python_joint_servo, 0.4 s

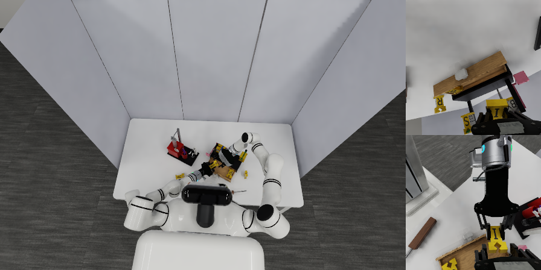R joints 65 97 -134 -34 105 66 241, 393 -59 142, -6 44 -89, 75 62 25, 50. L joints -18 -111 146 77 41 -13 -235, 374 -26 117, 63 -60 -49, 76 60 24, 24. Camera -151 -2 1458, 48 3 -88, 7 -100 0
right.servo_j([1.128, 1.700, -2.344, -0.586, 1.840, 1.159, 4.202])
right.gripper.move(0.050)
left.servo_j([-0.315, -1.937, 2.541, 1.343, 0.716, -0.224, -4.097])
left.gripper.move(0.024)

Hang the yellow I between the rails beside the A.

right.servo_j([1.132, 1.722, -2.346, -0.562, 1.838, 1.148, 4.192])
left.gripper.move(0.012)
